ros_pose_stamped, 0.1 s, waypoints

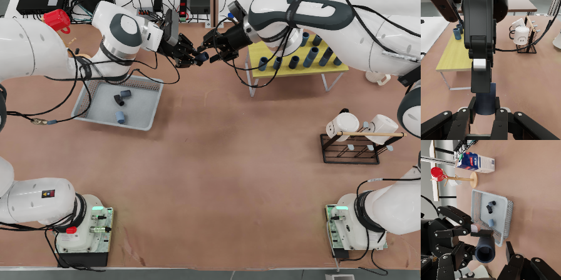R 515 45 322, -1 79 -61, 1 -61 -79, 65. L 512 71 304, 2 -80 -61, -100 -2 0, 30. Camera -91 18 1046, 36 1 -93, 0 -100 -1
right_pose: {position: {x: 0.5147, y: 0.0453, z: 0.3217}, orientation: {x: -0.896, y: -0.006, z: 0.000, w: 0.443}}
right_gripper: {position: 0.0650}
left_pose: {position: {x: 0.5115, y: 0.0707, z: 0.3037}, orientation: {x: 0.639, y: -0.628, z: 0.317, w: 0.311}}
left_gripper: {position: 0.0296}

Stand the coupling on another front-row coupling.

right_pose: {position: {x: 0.5145, y: 0.0452, z: 0.3224}, orientation: {x: -0.898, y: -0.006, z: 0.002, w: 0.440}}
right_gripper: {position: 0.0649}
left_pose: {position: {x: 0.5103, y: 0.0714, z: 0.3046}, orientation: {x: 0.644, y: -0.626, z: 0.314, w: 0.308}}
left_gripper: {position: 0.0000}
